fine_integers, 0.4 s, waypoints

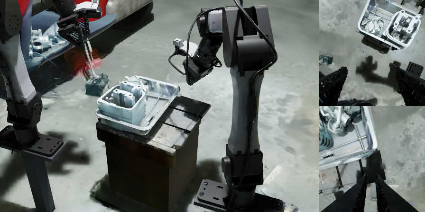R 340 -74 101, 16 35 -92, 93 -36 2, 18. L 273 261 216, 12 -35 -93, -94 -34 1, 93. Camera -677 -364 751, 76 30 -58, 36 -93 0
34037,-7435,10084,-23820,-16431,-4952,1797,27330,26059,21586,23635,-16503,4497,9272

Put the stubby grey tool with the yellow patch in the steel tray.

32587,-23162,11589,-27764,-9806,-4404,1728,27340,26063,21581,23629,-16525,4502,9382
